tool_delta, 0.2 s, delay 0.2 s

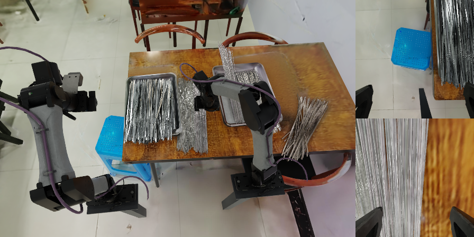R 120 916 547, -1 99 13, 100 1 0, 66. L -356 636 410, -2 88 48, 100 0 5, 90. Camera 956, -2 88 48, 100 2 0

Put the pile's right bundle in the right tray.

R497499513500500500488 L500500500
